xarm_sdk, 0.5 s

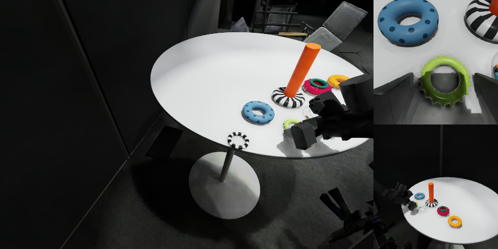R 463 77 14, 71 2 -70, 3 -100 0, 78. Camera 275 527 407, 63 -29 -72, -43 -90 -1
arm.set_servo_cartesian([463.2, 76.7, 14.0, 179.8, -45.2, 1.9])
arm.set_gripper_position(767)

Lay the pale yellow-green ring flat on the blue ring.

arm.set_servo_cartesian([463.6, 76.5, 14.0, 179.8, -45.3, 1.8])
arm.set_gripper_position(486)
